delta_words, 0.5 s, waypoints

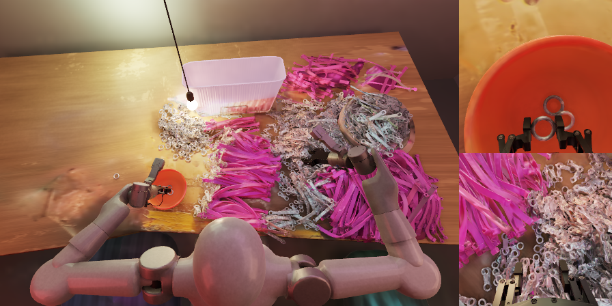R 328 965 394, -40 82 40, 71 0 71, 42. L -327 1147 304, 8 93 36, 97 1 -22, 28. Camera 1198, -1 92 39, 100 1 0

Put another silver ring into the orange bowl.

R right 0 tipaway 0 close 1 L right 5 down 17 near 4 tipaway 0 close 28
